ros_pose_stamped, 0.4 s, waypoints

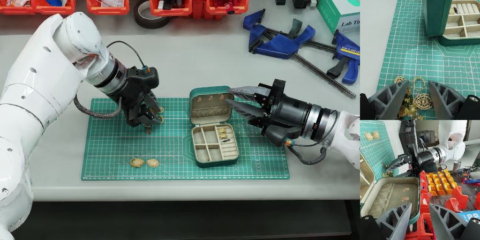R 568 -137 125, 45 89 -5, 15 -2 99, 25. L 592 28 26, 0 -53 -85, -100 0 0, 28. Camera 2 0 850, 57 -3 -82, -4 -100 0
right_pose: {position: {x: 0.5677, y: -0.1374, z: 0.1252}, orientation: {x: 0.219, y: 0.690, z: 0.681, w: 0.110}}
right_gripper: {position: 0.0254}
left_pose: {position: {x: 0.5925, y: 0.0284, z: 0.0259}, orientation: {x: 0.681, y: -0.680, z: 0.194, w: 0.192}}
left_gripper: {position: 0.0285}

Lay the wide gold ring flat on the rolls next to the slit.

right_pose: {position: {x: 0.5790, y: -0.1123, z: 0.1224}, orientation: {x: 0.215, y: 0.691, z: 0.681, w: 0.113}}
right_gripper: {position: 0.0252}
left_pose: {position: {x: 0.5939, y: 0.0293, z: 0.0143}, orientation: {x: 0.680, y: -0.680, z: 0.195, w: 0.194}}
left_gripper: {position: 0.0213}
